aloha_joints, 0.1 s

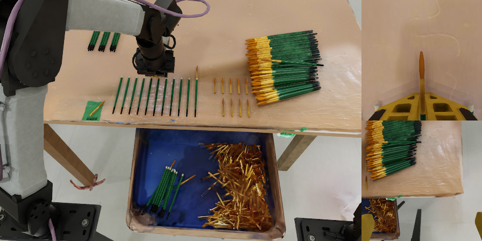R joints -13 77 97 -84 -6 -11, 270 -355 311, 46 0 -89, 0 -100 0, 94. L joints -28 123 85 -37 -9 -26, 415 121 14, 30 2 -95, 0 -100 -2, 4. Camera -85 2 561, 53 7 -84, 7 -100 -4
[-0.488, 2.144, 1.491, -0.654, -0.161, -0.458, 0.04, -0.221, 1.339, 1.700, -1.468, -0.096, -0.199, 1.00]

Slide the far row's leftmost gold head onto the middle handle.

[-0.488, 2.144, 1.491, -0.654, -0.161, -0.458, 0.15, -0.221, 1.339, 1.700, -1.468, -0.096, -0.199, 1.00]
